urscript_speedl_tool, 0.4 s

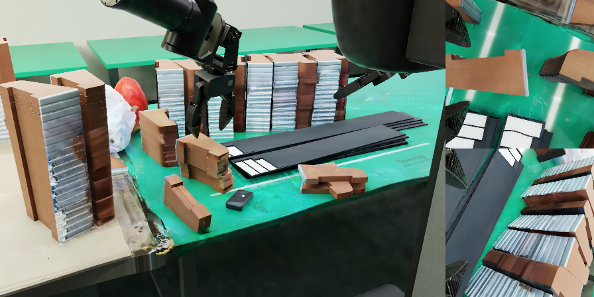R 334 355 1196, -65 60 47, 59 0 81, 92. L -38 386 979, -12 98 16, 76 -1 65, 73. Camera 524, 0 40 92, 100 1 0

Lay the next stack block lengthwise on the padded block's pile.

speedl(in_tool([0.000, 0.000, 0.000, 0.00, 0.00, 0.00]), a=5) # right
rq_move(1) # right
speedl(in_tool([0.008, -0.001, 0.017, 0.00, 0.00, 0.00]), a=5) # left
rq_move(54) # left
